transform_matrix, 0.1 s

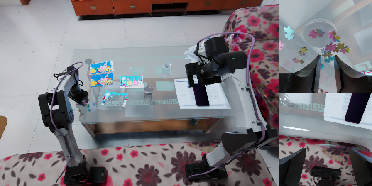R 326 -253 287, 48 7 -87, 15 -99 0, 85. L 403 362 22, 7 13 -99, 84 -55 -2, 26. Camera -110 26 879, 56 -1 -83, -3 -100 -1
right matrix: 0.863 0.147 0.484 0.326 0.128 -0.989 0.071 -0.253 0.489 0.001 -0.872 0.287; gripper: 0.085
left matrix: 0.544 0.836 0.067 0.403 0.826 -0.548 0.133 0.362 0.148 -0.017 -0.989 0.022; gripper: 0.026

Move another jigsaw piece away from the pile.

right matrix: 0.863 0.147 0.483 0.326 0.129 -0.989 0.071 -0.253 0.488 0.001 -0.873 0.287
left matrix: 0.541 0.837 0.080 0.404 0.827 -0.546 0.135 0.363 0.157 -0.007 -0.988 0.028
